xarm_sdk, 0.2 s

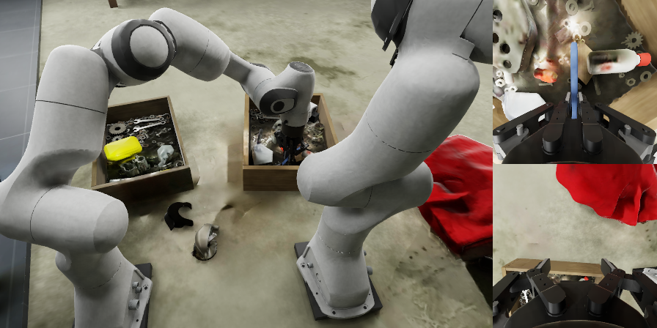R 371 -578 322, 0 0 -100, -100 8 0, 85. L 369 -260 83, -1 1 -100, -76 -65 0, 11. Camera -356 -4 794, 70 -10 -71, -14 -99 0
right.set_servo_cartesian([370.7, -578.3, 321.9, -179.8, 0.0, -94.8])
right.set_gripper_position(850)
left.set_servo_cartesian([369.2, -259.6, 83.0, 179.8, 0.7, -49.5])
left.set_gripper_position(110)

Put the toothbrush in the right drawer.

left.set_servo_cartesian([372.7, -261.1, 79.0, 179.6, 0.4, -49.3])
left.set_gripper_position(2)
